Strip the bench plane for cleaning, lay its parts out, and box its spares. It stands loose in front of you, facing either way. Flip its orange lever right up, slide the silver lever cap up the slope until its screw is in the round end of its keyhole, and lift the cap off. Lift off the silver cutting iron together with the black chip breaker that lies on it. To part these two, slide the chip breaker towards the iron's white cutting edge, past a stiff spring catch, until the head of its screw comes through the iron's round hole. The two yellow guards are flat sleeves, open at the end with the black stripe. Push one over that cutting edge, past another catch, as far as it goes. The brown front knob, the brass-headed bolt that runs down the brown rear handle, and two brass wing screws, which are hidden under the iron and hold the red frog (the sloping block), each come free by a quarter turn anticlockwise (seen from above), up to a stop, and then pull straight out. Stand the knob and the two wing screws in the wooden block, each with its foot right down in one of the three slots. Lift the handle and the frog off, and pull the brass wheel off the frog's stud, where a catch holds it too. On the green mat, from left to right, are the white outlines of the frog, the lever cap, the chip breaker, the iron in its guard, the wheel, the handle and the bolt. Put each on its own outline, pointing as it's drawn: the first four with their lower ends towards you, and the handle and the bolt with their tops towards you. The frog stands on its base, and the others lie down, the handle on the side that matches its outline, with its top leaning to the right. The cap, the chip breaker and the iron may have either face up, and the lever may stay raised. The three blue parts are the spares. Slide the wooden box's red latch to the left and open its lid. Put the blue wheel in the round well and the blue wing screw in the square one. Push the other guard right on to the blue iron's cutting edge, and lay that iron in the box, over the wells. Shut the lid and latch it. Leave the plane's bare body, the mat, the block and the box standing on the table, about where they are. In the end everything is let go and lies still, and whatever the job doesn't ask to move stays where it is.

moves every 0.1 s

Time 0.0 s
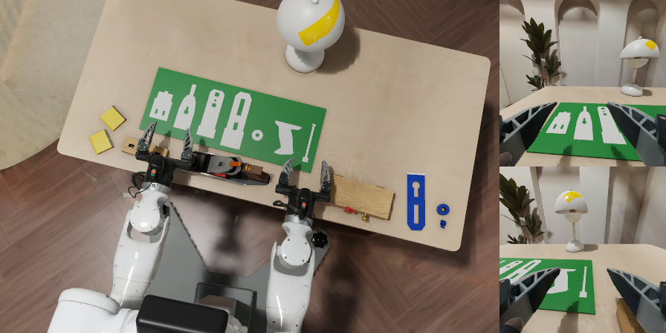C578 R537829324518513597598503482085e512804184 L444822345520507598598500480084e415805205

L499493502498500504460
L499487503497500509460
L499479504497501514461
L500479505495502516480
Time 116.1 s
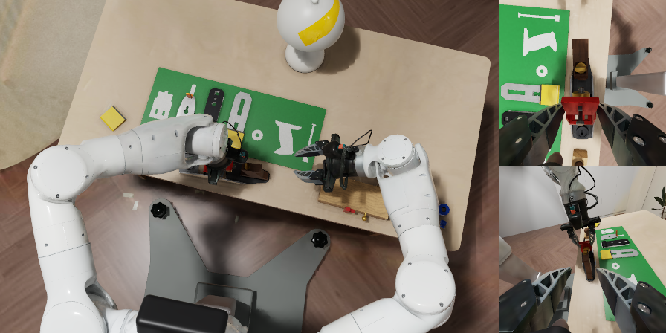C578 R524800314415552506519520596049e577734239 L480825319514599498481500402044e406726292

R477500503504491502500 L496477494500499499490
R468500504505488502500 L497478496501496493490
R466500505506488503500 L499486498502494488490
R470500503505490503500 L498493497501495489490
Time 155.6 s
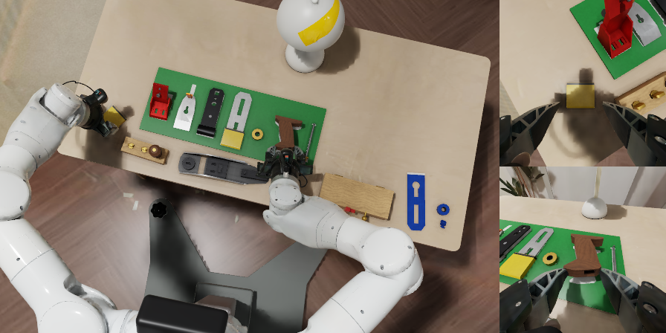C578 R522838335505565576600500493055e567744252 L394841356519596518569500428069e376732280

R502515500
R500513500
R500508500
R500507499
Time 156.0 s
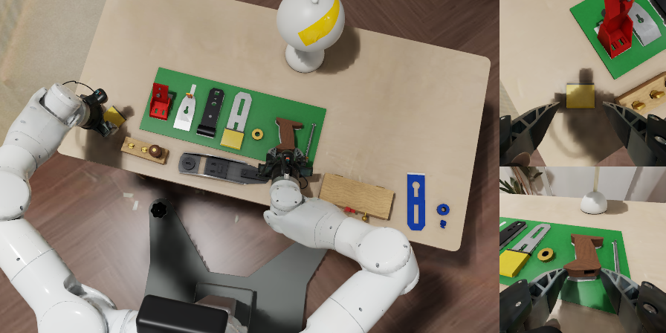C578 R522843335505565576600500493055e566747253 L394841356519596518569500428069e376732280

R500507499e500509498
R500508498e500509498
R500508498
R500509498
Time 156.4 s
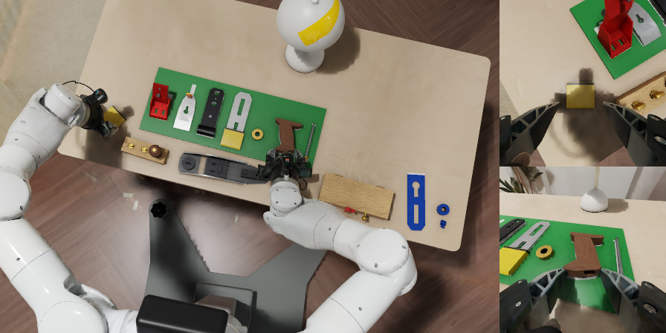C578 R522845335505564576600501493056e565749252 L394841356519596518569500428069e376732280

R500508498
R500505498
R500502498
R500502498
R500502499
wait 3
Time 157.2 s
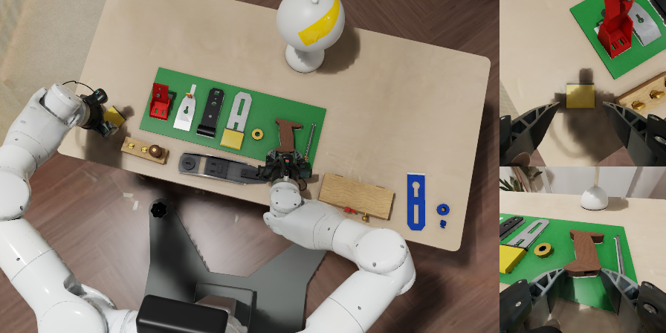C578 R522846335505564576600501493055e565750252 L394841356519596518569500428069e376732280

R500501499500500500514
R500500499500500500512
R500499500501500500509
R500498501
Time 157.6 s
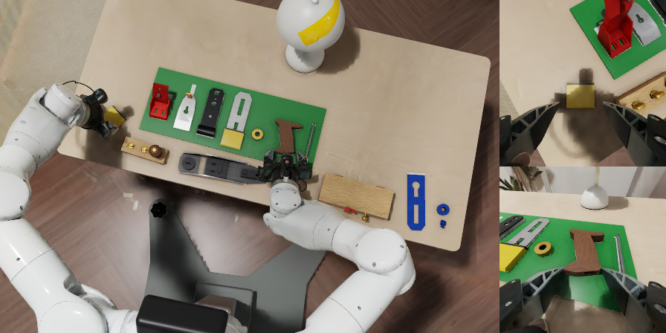C578 R522847334505564576600501493067e565750252 L394841356519596518569500428069e376732280

hold
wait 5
R500489495
R499478490
R504472487499498497500
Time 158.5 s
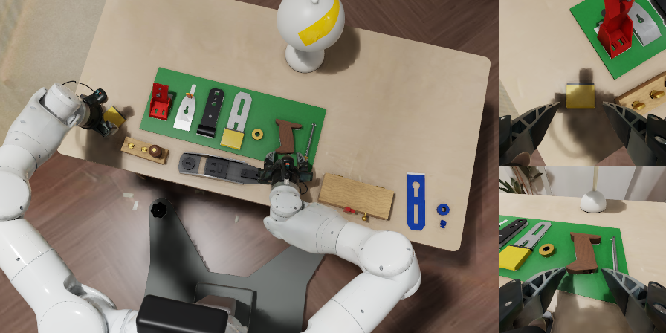C578 R522842331506565576600499493067e568747250 L394841356519596518569500428069e376732280

R510474484498495494500
R519477482498493491500
R523481481498493490500
R526483480498493490500e520485471
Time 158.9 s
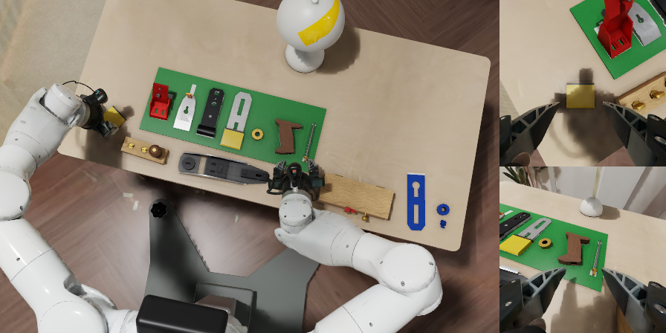C578 R530833323507566575599486503067e575738243 L394841356519596518569500428069e376732280

R515489488499496495500e513494480
R516491488499496495500
R521489484498492491500
R523490485498494491500
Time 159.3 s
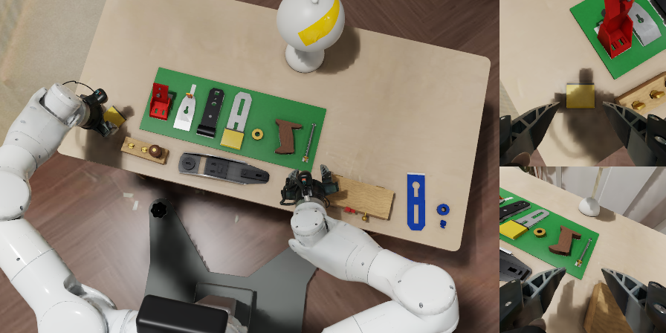C578 R538830317508567574596476512067e580734233 L394841356519596518569500428069e376732280

R522490485497492490500
R525489482496489487500
R519492489498494492500
R516494490498494492500e507499477
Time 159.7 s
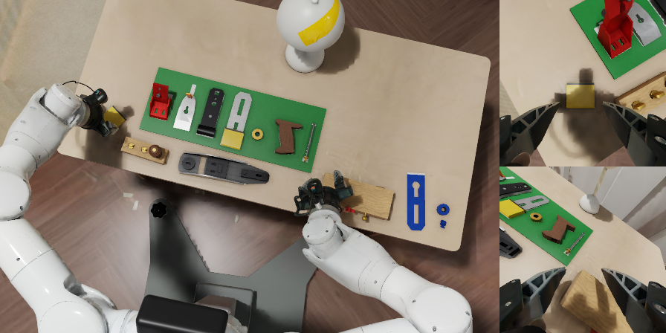C578 R546826311509569572589462525067e584730223 L394841356519596518569500428069e376732280

R520493486497490488500e508500470
R523493484496490487500
R522493486496489486500
R521494487496489486500
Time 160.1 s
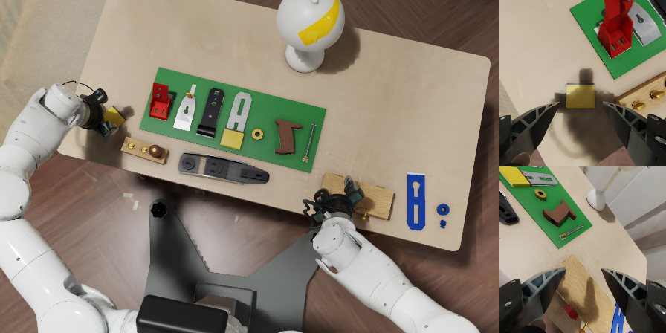C578 R555824305512571569574447541067e586730211 L394841356519596518569500428069e376732280

R520495487495489487500
R518496489495489487500
R518496490496489487500
R517497490495488487500e500516469
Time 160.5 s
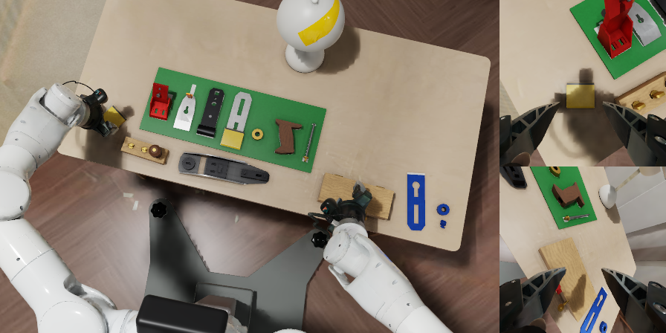C578 R562823300514574566553438558067e587732201 L394841356519596518569500428069e376732280

R516498491496490489500e498520469
R511497496498495494500
R508499496498495494500
R509500496497494493500
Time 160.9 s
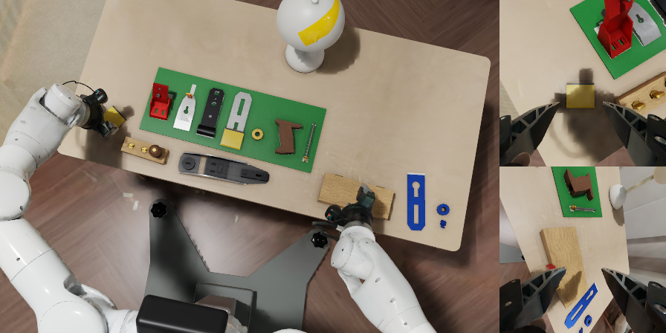C578 R567823297516575564539435566067e586738192 L394841356519596518569500428069e376732280

R508501495497495494500
R508499498498496495500
R506502497498495495500
R506504498498494494500
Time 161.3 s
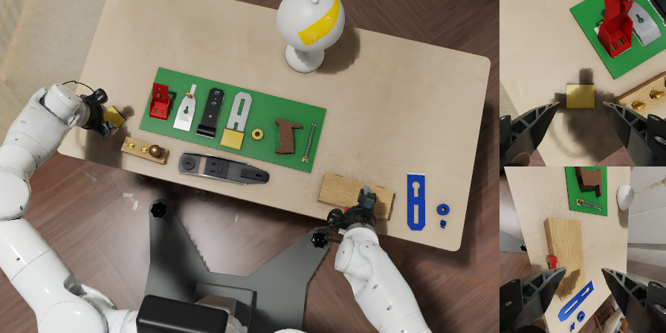C578 R569824296517575563528435570067e585741189 L394841356519596518569500428069e376732280

R506506497497495494500
R505504498498496495500
R503501499
hold
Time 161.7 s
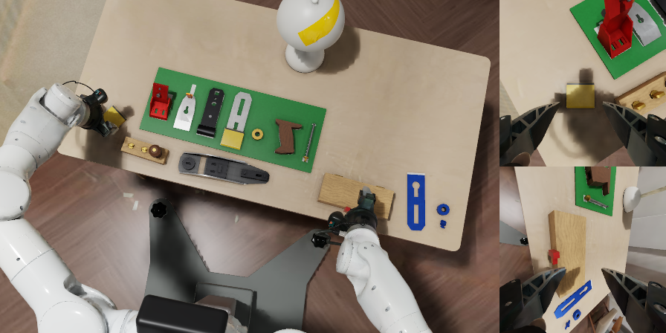C578 R570825295518576563521435573067e585740190 L394841356519596518569500428069e376732280

hold
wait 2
R500510500
R500518500
R501515497498500500500
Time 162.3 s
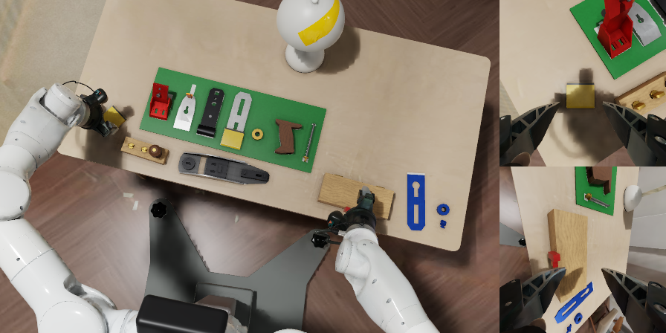C578 R570828296518576563521435572067e586736195 L394841356519596518569500428069e376732280

R499511498
R496510501
R493507502
R491503501
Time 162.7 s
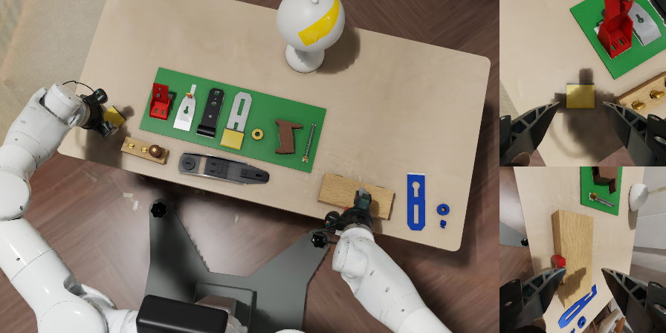C578 R568832296518576562522435573067e587732202 L394841356519596518569500428069e376732280

R491500502
R493500501
R494500502
R493500502
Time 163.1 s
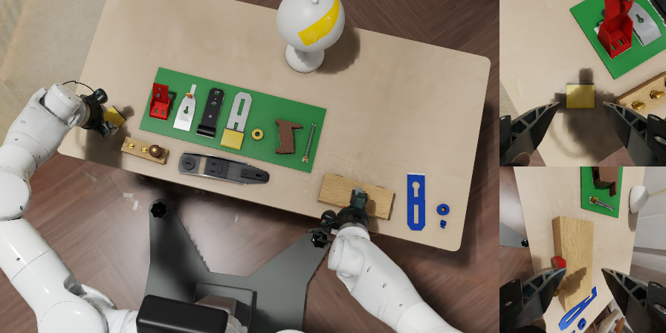C578 R566832296518576562522435573067e587731205 L394841356519596518569500428069e376732280

R492500502
R493500502
R494500501
R497499501
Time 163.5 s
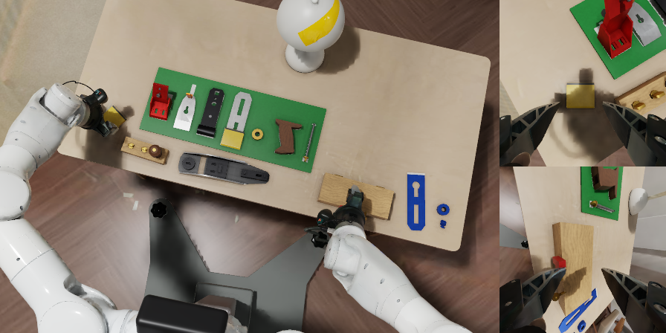C578 R564832297518576562522435573067e586731207 L394841356519596518569500428069e376732280

R498499500
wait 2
R503498490
R508497479
R516509478
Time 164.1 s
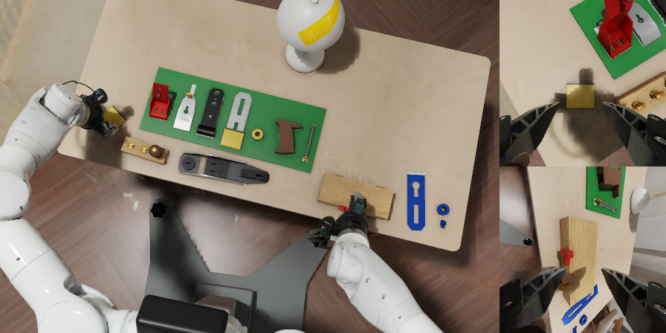C578 R566832292518576562520435574067e587734198 L394841356519596518569500428069e376732280

R521518485
R524520487
R524518499
R525517511e506471550
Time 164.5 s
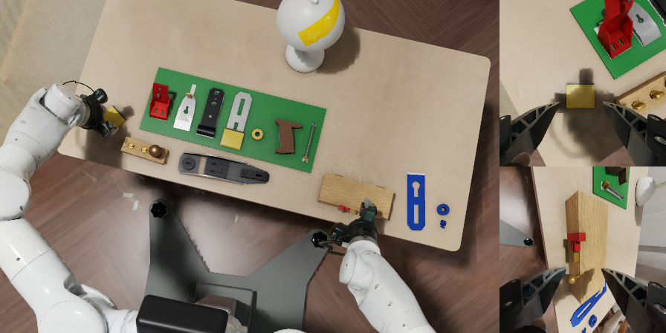C578 R575839290517576563523435572067e586738193 L394841356519596518569500428069e376732280

R520500509499499497500
R506486500
R501470506499501501500
R501462513499502503500
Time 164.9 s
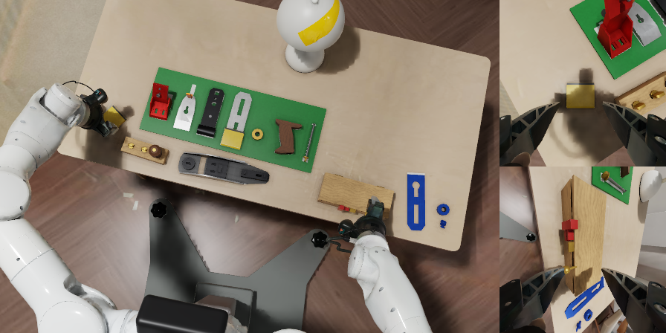C578 R578834291517579559522439576067e585741189 L394841356519596518569500428069e376732280

R506458521495500502500
R506463523489500503500
R511474533487500503500
R514485538488500502500
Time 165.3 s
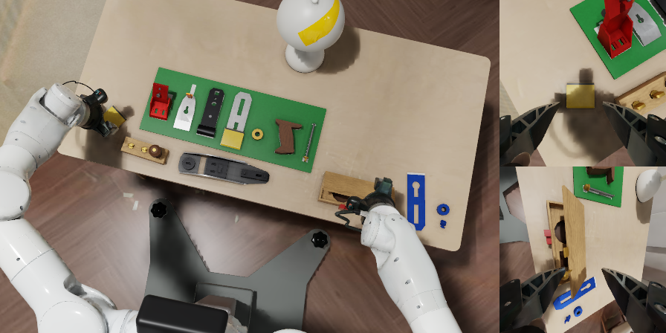C578 R579822301511589545526454585067e586730202 L394841356519596518569500428069e376732280

R516494527491499499500e496472549
R514496525492500500500e493488539
R511496528491501502500
R508494523496500500500
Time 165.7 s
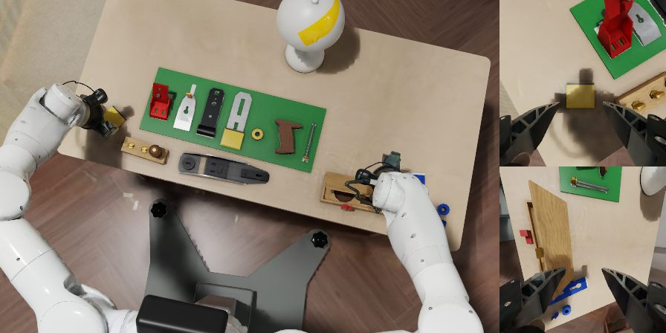C578 R583819312509593534526464590067e583721220 L394841356519596518569500428069e376732280

R508500519
R507504519
R507501518
R506504514
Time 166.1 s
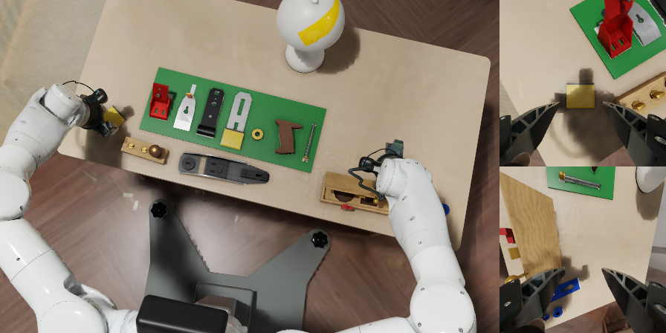C578 R586820318510594534526465590067e581721228 L394841356519596518569500428069e376732280

R505505512
R504505512
R504504510
R502503506
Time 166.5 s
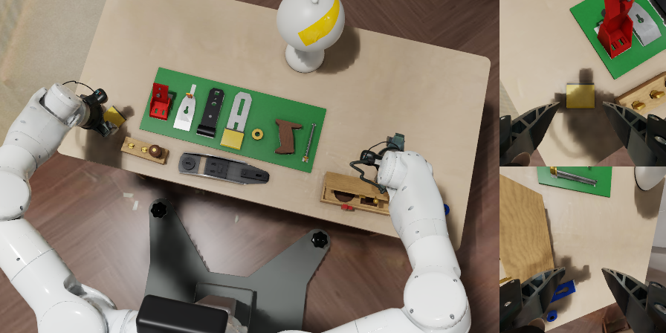C578 R587822322510594533526465590067e579722232 L394841356519596518569500428069e376732280

R502503505
R502504506
R502504507
R502504506
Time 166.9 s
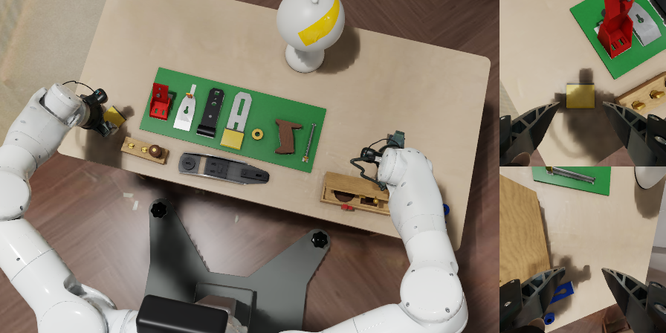C578 R587823324510594533526465590067e578722235 L394841356519596518569500428069e376732280

R501503504
R501501502
hold
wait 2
R500494499
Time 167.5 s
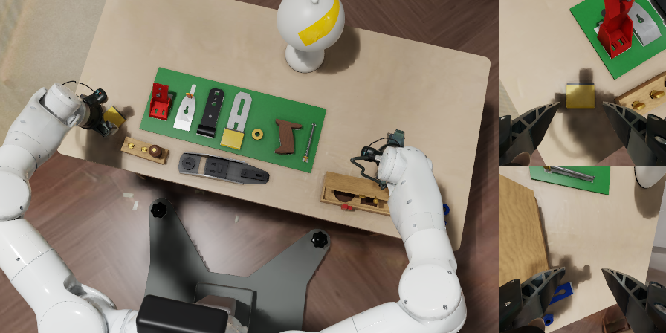C578 R588823325510594534526465590067e578723234 L394841356519596518569500428069e376732280

R500488497
R496483491503500499500
R492481486507499498500
R484484479510498499500
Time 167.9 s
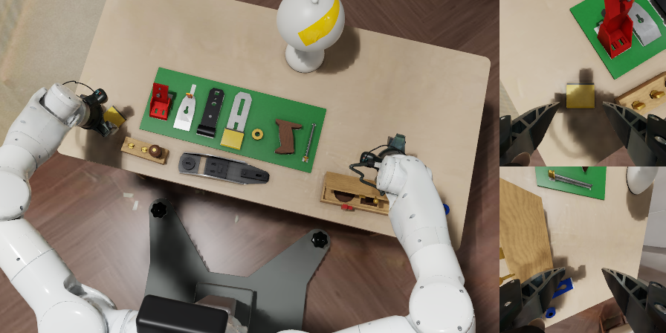C578 R586817321512591540525458587067e581721226 L394841356519596518569500428069e376732280

R478487475511498498500
R479492478509498499500
R476495479509497499500
R477496476510498498500
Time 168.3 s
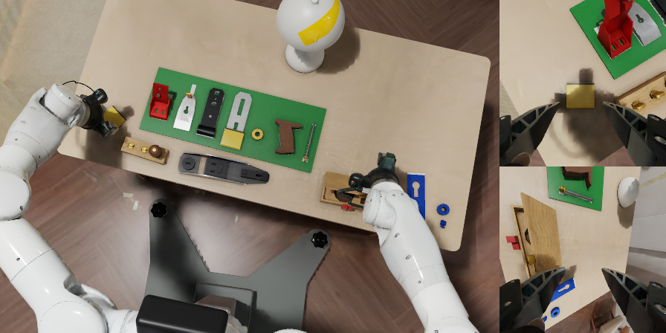C578 R578814312514584553521445581067e586726208 L394841356519596518569500428069e376732280

R476499478508498499500
R476500480509498499500
R475502479511498498500e498533461
R475505479509499499500
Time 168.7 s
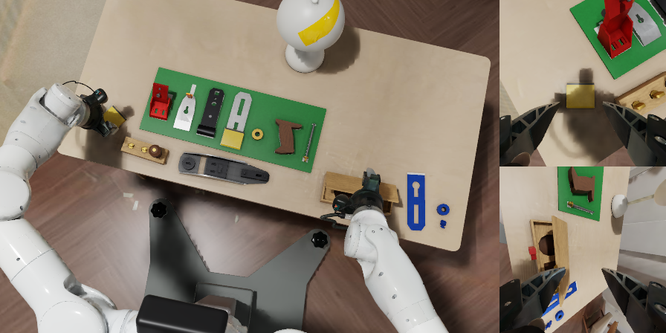C578 R570814304515575565517434573067e586736194 L394841356519596518569500428069e376732280

R480510486507499499500
R483512494507499499500
R486516494505499499500
R491512495
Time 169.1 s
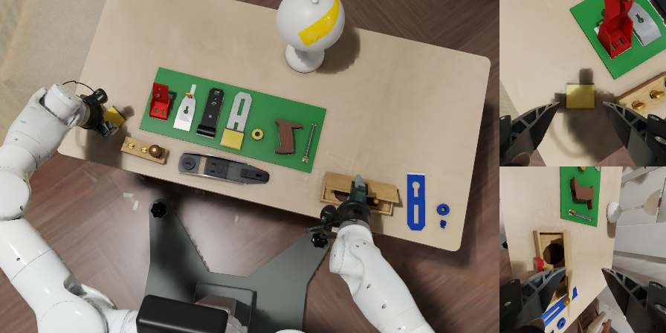C578 R564817302516568572515427566067e586738193 L394841356519596518569500428069e376732280

R497509500
R500506505
R502507505
R502507504
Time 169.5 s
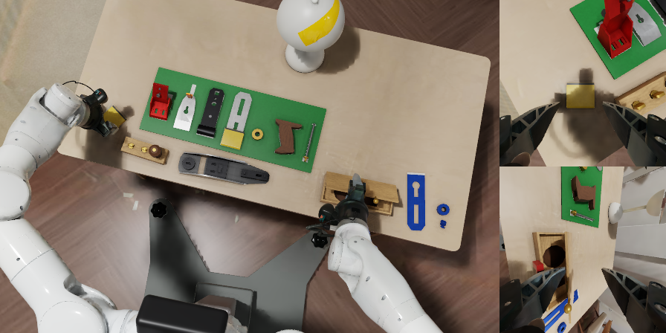C578 R563820303515568572515427566067e587735198 L394841356519596518569500428069e376732280

R502507504
R501506505
R501505504
R501502502
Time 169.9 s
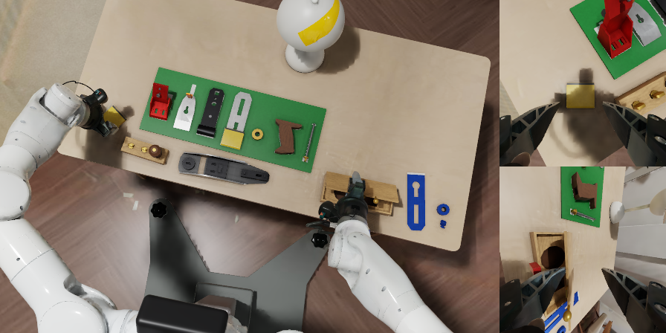C578 R564822305515568572515427567067e587733202 L394841356519596518569500428069e376732280

hold
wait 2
R501503503
R502506506501501500500
R502502509499501500500
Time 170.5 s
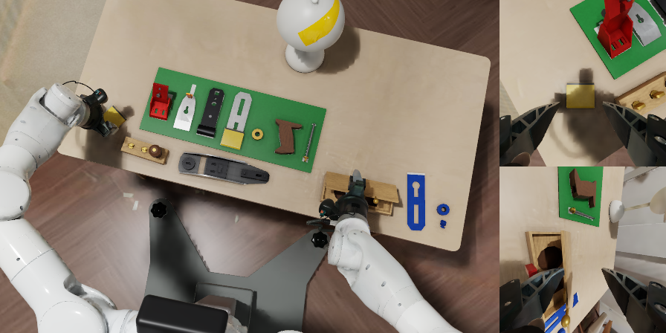C578 R564823307516568571516427566067e587732205 L394841356519596518569500428069e376732280

R502496509497500500500
R503491514495499501500
R504491517492500502500
R506490520492500501500
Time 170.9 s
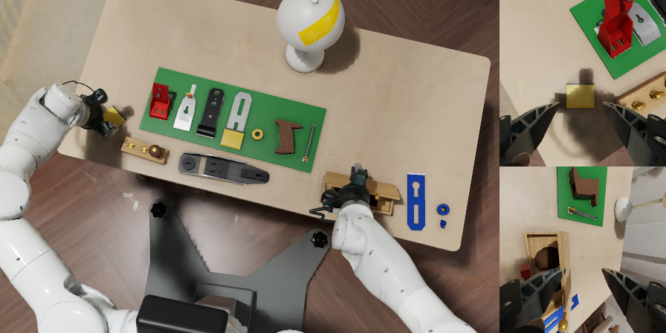C578 R565822311514576564517435574067e586729211 L394841356519596518569500428069e376732280

R505492519493500501500
R505494516494500501500
R503496510
R503497508498500500500
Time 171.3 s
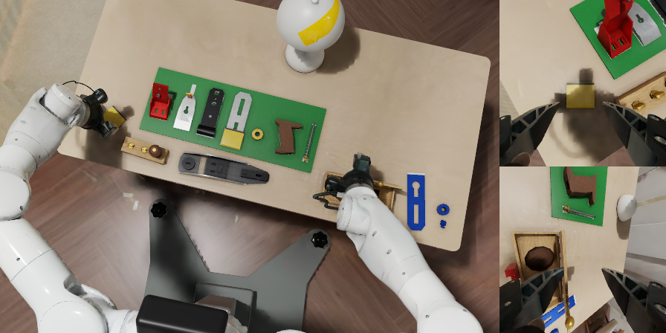C578 R566820316512581558518441579067e584725218 L394841356519596518569500428069e376732280

R502499507497500500500
R503499509497500500500
R502500508496500501500
R502500507496500501500
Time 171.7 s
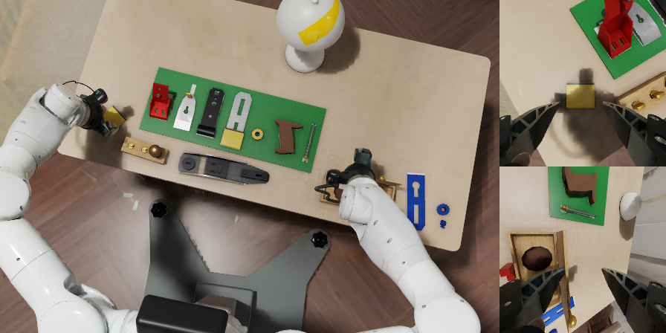C578 R567820319511584553519446582067e583723222 L394841356519596518569500428069e376732280

R502500507497500500500
R502500504
R501500502
hold
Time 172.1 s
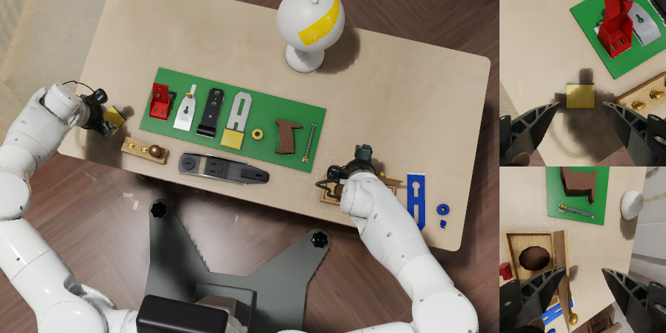C578 R567820320512585552518447583067e582722225 L394841356519596518569500428069e376732280

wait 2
R501502507496500501500
R502504513492499502500
R503501513495499501500
R504502511497500500500
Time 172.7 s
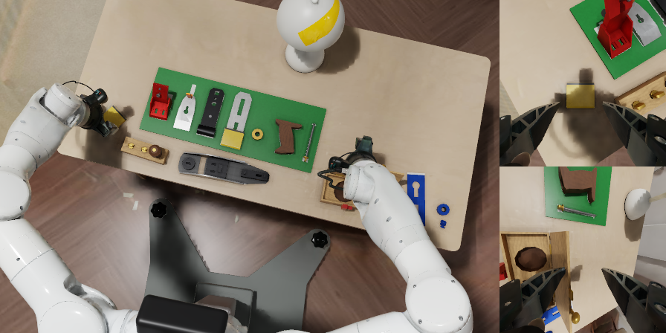C578 R568821324509589545519454587067e580721231 L394841356519596518569500428069e376732280

R503505509497500500500
R503504509498500500500
R502504507498500500500
R502504506
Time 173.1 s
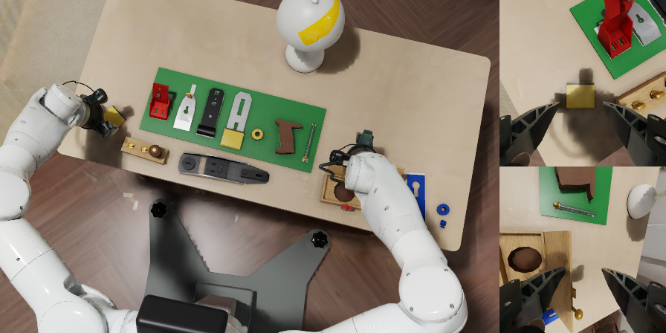C578 R569823327509590542519457588067e578721235 L394841356519596518569500428069e376732280

R502504506
R502505505
R501505505
R501503503
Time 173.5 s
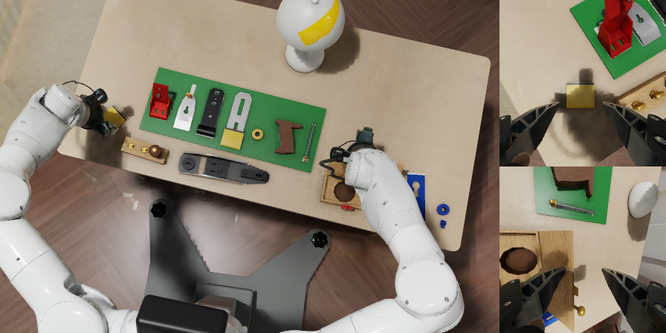C578 R569825329509590542519457588067e577722238 L394841356519596518569500428069e376732280

hold
hold
hold
R499492498
R499485495
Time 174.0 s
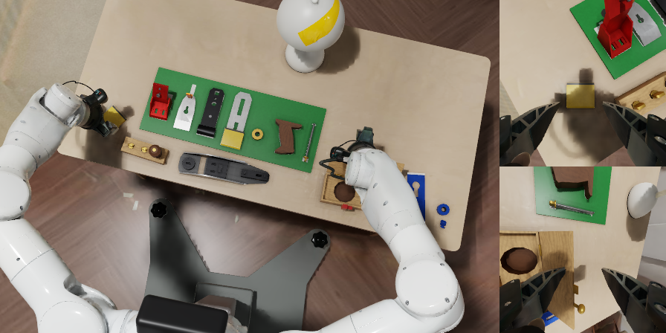C578 R569823329509590542519457588067e577722237 L394841356519596518569500428069e376732280

R499481493
R499481492
R508484487500504502500
R517488482500507504500
